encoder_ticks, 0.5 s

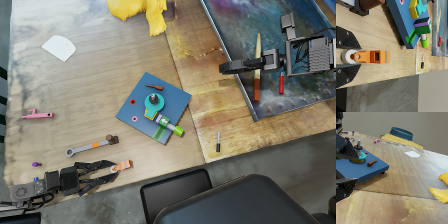R joints 144 -102 -149 -98 -131 60 5, 442 -225 171, 31 82 -48, 18 -55 -82, 35. L joints 41 45 25 -121 19 -1 -78, 230 228 25, 5 -85 -52, -100 -6 0, 27. Camera 170 38 709, 31 -8 -95, -25 -97 0
3686,888,350,937,553,2732,2103,35,2511,2557,2336,669,2259,2035,1159,27

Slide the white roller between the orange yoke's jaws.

3686,888,350,937,553,2732,2103,35,2510,2557,2330,659,2256,2042,1166,0
